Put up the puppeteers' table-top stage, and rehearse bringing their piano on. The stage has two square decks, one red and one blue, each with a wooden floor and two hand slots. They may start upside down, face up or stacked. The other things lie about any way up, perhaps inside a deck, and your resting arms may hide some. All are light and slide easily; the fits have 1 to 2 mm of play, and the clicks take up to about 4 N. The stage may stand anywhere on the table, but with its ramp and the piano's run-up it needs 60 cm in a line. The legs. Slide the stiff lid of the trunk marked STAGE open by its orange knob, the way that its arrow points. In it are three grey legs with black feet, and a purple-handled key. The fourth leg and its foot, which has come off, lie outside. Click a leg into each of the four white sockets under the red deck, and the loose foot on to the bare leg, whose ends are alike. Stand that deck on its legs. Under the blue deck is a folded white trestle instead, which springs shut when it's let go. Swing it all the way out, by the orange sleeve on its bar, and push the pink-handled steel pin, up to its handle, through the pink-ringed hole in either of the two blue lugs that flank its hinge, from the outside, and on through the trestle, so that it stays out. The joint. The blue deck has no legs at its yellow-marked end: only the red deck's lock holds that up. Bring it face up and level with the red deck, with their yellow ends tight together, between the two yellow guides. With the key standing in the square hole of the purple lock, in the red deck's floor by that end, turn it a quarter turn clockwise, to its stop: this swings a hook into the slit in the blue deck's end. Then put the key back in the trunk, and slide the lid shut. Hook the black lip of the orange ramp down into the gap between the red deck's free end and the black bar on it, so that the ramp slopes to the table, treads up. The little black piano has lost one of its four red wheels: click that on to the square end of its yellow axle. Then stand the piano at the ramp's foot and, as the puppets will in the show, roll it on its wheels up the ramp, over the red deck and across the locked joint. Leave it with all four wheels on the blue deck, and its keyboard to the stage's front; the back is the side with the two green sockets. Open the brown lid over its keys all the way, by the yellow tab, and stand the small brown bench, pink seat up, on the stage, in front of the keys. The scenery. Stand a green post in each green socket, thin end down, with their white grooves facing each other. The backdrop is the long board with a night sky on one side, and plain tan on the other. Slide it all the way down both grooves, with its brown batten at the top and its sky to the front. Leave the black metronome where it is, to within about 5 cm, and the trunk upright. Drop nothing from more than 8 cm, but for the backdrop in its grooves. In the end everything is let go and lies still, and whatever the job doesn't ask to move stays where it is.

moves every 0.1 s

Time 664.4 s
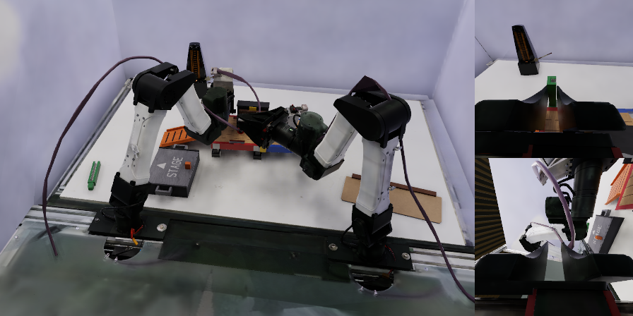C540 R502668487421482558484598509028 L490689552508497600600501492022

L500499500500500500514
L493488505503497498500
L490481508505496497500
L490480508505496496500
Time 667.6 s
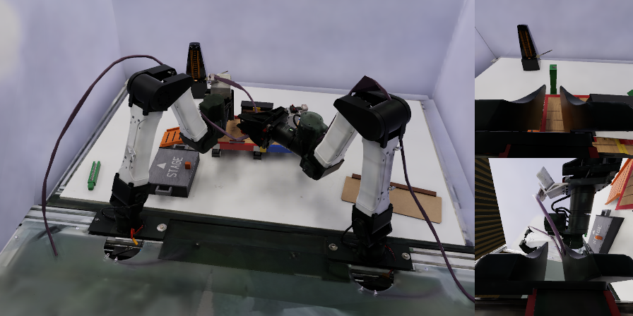C540 R502668487421482558484598509028 L488687542507495600600499493030

L501503500
hold
hold
R500500500500500500472 L500501500499501500514
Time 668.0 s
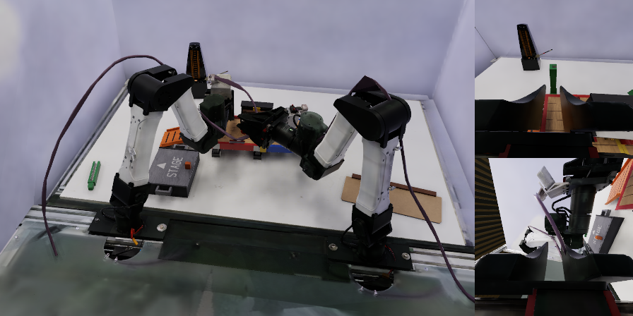C540 R502668487421482558484598509023 L488687543507495600600500493032

R500500500500500500472 L500501500499501500514
R500500500500500500483 L500502499499501500510
R500500500
hold
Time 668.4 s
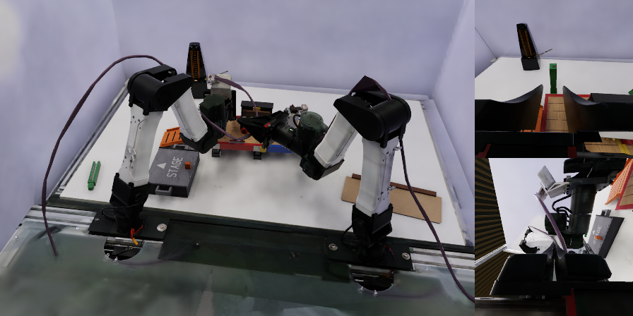C540 R502668487421482558484598509000 L488687543507495600600500493044

hold
R499501500501501495500 L499501499493500499500
R498501500502503489500 L498501500487499499500
R499502501503505482500 L495499498480498499500
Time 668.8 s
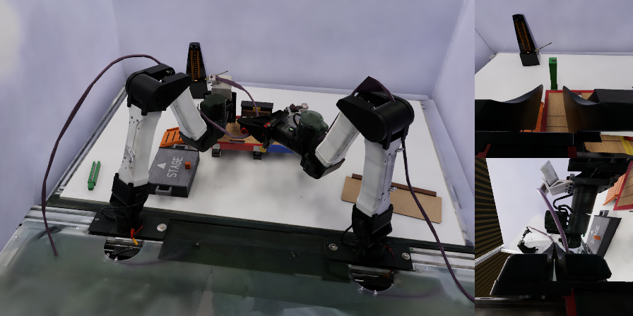C540 R502668486421484559488599510000 L487690542507504600600502493044

R500503502504506477500 L493492497477498497500
R502509506504508474500 L486494491474498497500
R503517509502508471500 L479505485471498499500
R507524512501509470500 L469515477468498500500
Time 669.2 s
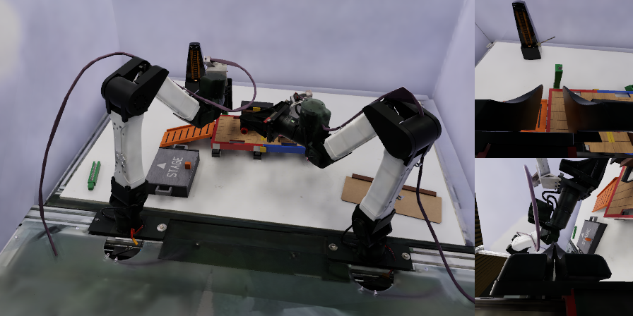C540 R504666487422495562508598518000 L484685542506524597600497494044

R511527513500509469500 L464518471467498501500
R509523511500507476500 L472515475475499500500
R511521510500507478500 L471510473478499500500
R512519510501506480500 L471507472480500499500
